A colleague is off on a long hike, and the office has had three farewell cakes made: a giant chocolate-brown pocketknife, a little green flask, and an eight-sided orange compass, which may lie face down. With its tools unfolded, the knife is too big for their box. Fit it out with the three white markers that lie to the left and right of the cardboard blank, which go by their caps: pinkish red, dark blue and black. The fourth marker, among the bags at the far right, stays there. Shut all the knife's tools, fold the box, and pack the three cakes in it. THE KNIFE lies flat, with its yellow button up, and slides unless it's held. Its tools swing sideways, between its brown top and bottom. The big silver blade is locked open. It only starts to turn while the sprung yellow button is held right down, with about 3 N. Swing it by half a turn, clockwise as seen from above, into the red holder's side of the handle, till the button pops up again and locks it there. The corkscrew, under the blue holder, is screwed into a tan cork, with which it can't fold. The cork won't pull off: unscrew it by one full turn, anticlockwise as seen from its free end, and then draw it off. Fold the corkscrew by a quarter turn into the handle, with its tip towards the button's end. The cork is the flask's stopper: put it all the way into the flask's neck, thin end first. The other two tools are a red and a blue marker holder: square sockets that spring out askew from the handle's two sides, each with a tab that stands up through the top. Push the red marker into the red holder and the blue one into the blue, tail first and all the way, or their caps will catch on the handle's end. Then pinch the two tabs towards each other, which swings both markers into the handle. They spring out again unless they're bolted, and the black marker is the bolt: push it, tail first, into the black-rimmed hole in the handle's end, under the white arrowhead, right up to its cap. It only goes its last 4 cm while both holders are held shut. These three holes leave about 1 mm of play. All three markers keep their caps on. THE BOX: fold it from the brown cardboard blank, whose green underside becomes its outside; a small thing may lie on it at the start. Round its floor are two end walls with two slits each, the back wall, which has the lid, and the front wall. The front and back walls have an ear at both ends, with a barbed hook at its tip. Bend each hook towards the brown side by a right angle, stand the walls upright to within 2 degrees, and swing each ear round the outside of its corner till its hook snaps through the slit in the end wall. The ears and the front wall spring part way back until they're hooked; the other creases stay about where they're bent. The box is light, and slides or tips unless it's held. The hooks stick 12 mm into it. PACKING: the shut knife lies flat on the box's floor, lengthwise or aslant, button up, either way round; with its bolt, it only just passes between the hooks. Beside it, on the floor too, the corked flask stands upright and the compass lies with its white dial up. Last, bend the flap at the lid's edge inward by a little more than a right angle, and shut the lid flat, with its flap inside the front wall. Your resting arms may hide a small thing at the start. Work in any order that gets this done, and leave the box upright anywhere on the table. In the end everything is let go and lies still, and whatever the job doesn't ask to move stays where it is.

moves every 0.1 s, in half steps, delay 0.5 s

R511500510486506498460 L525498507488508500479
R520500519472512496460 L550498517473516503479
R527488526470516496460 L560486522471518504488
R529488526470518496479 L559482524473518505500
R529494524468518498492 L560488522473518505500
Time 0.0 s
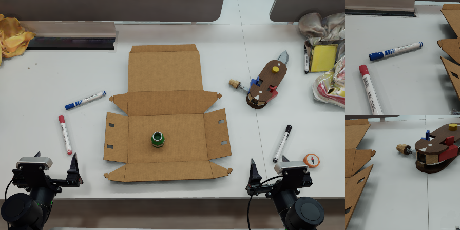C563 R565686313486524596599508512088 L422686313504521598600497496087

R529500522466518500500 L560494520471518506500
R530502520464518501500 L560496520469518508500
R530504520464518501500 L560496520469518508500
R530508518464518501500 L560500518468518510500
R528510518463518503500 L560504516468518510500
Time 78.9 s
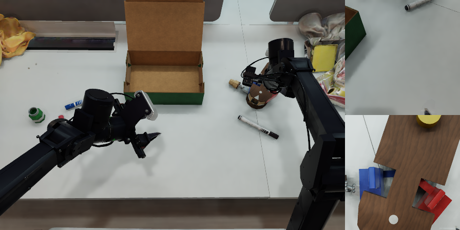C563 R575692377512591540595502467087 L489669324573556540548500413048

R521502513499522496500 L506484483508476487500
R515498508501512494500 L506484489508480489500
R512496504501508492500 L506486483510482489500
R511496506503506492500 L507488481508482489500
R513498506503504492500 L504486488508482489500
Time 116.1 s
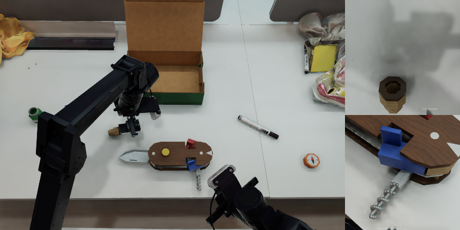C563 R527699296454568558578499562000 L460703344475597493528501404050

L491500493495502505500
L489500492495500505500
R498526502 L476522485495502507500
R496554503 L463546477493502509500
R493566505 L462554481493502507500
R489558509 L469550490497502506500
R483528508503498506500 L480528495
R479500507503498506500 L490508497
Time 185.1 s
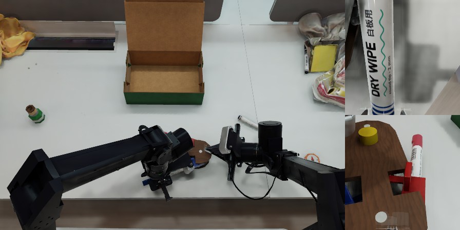C563 R523701323411540521522497598000 L488707302497600498537499407014

R503520492493502493500 L519496507
R505520493493502493500 L513498506
R503520492493502493500 L515498506
R503518492493502493500 L519498509
R505518493493502493500 L523498509
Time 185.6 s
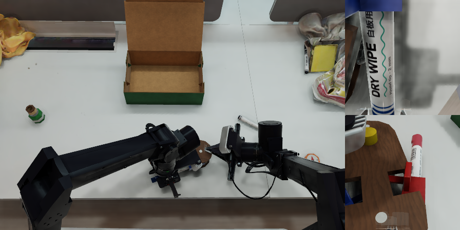C563 R523701323411540521522497598000 L494708304502600500536499407014

R503520492493502495500 L523498509
R503520492493504495500 L525500509
R505518493493504495500 L521500509503500494490
R505520493493504493500 L517500506503500494490
R505520493493502493500 L515500506503500494490
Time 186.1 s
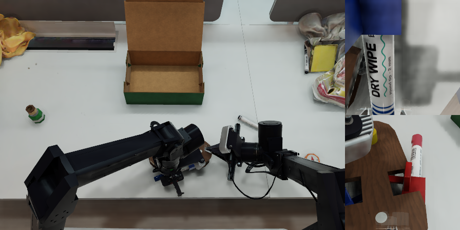C563 R523701323411540521522498598000 L496708305501600499537499407014

R505520493493502493500 L515500506503500494490
R505520493491504493500 L515500506503500494490
R505520493491504493500 L513500506503500494490
R505520493493504493500 L513500506501500494490
R505520493493504493500 L513500506501500494490
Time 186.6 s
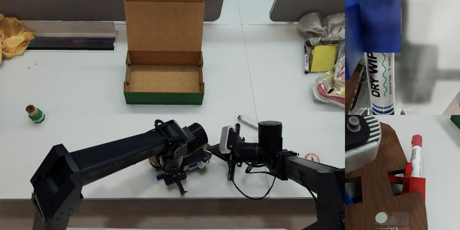C563 R523701323411539521522497598000 L498707305500600499537499407014

R505520493493504493500 L513500506503500494490
R505520493491504493500 L513500506503500492490
R505518493491504493500 L511500506503500494490
R505520493491504493500 L511500506501500494490
R505520493491502495500 L511500506501500494490
R505520493493502495500 L511500506501500494490
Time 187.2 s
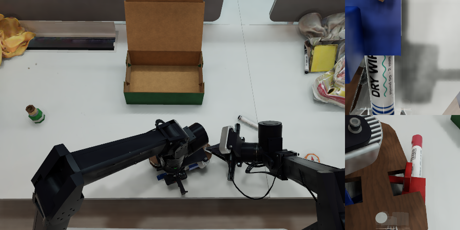C563 R523701323411539521522497598000 L498707306500600499537499407014

R505518493493502493500 L511500506503500494490
R505518493493504493500 L511500506503500494490
R505520493493504493500 L511500506503500494490
R505520493493504493500 L511500506503500494490
R505520493493504493500 L511500506501500494490
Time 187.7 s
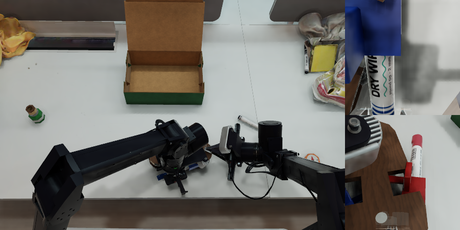C563 R523701323411540521522497598000 L498707306500600499537499407014

R505520493493504493500 L511500506501500494490
R523496493491504493500 L506500503503500494490
R541472493491504493500 L502500500503500494490
R535470493494500497500 L500500500
R540472501500500502534 L500500500501500496514
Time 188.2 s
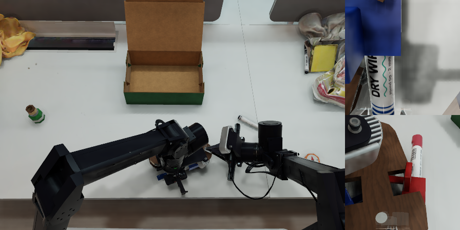C563 R523701323411540521522497598000 L498707306500600499537499407014

R554476507499504504534 L500500500500500498508
R557474510501506504524 L500500500498500500505
R558474508501504506506 L492480501
R561474508501504506500 L486460498
R558476508501506506500 L481456493
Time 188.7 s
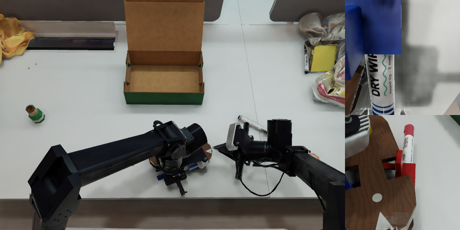C563 R531698323414546523526500597010 L498708306503600500537499407016

R558480508503506506500 L479450491
R561484512503506506500 L477450491
R557486512503506506500 L479452491
R555492511503506506500 L484462500503506496540
R561498514503508506500 L489472509506510487540
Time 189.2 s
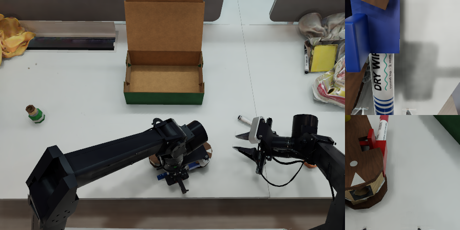C563 R547695328417548530534500594034 L499703306505600500537498407021

R556498516503508506500 L494478511506512483540
R556504516503510506500 L504486515507514481534
R558510516503510506500 L512492516505516478521
R556510516503510504500 L512494516505514478508
R556510517503510504500 L514496516505514478500
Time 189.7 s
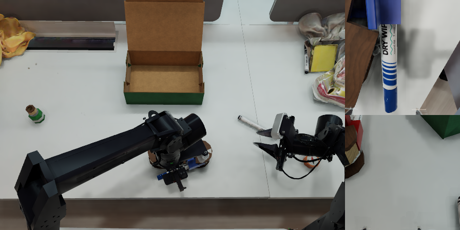C563 R564696331420549536541500591034 L497693306509600503535499406054

R558514518503510504500 L516496514505516476500
R556514516503510504500 L519496513505514478500
R531504508503506504500 L511496506502510486500
R508494503 L515498512502512482500
R496490501 L518498516504516472500
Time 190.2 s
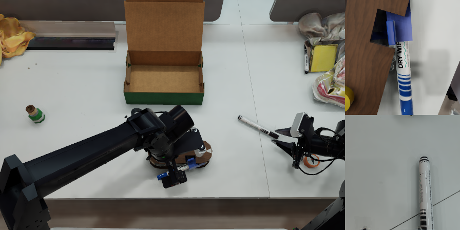C563 R578701336424549543549500587034 L500692311526596507526500404087

R496488501 L515496512503512478500
R496488501 L517494512503514478500
R496488501 L519496511503514478500
R496488501 L517498512503514478500
R496490501 L511498506502510486500
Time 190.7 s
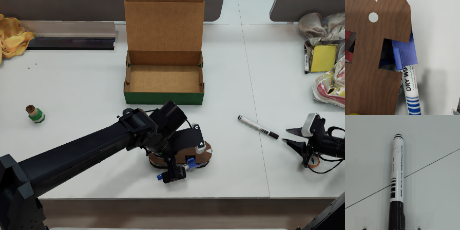C563 R586704337426549546553500585034 L504693315542590507517499402087

R498490502 L510498501500510488500
R497490504 L508502503498510488500
R497490504 L509504505498510486500
R497492504 L511502506498510486500
R498492502 L512500504500510486500
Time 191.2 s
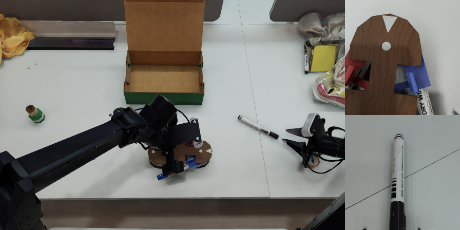C563 R586704337425548546552500585034 L507692319556583506510501400087

R498492502 L506500499499508492500
R497492504 L503500496499504496500
R498492502 L501502494
R498492502 L499500494
R497492504 L499502492
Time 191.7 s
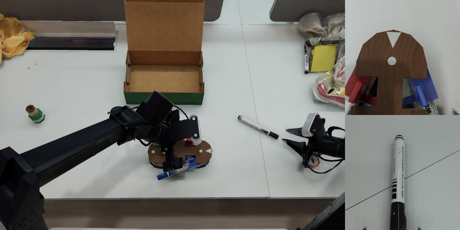C563 R586704337425548546552500585034 L510692322564576503504500400087

R498492502 L499500492
R498492502 L499500494
R497492504 L499500494
R497492504 L499500494
R498492502 L499500494
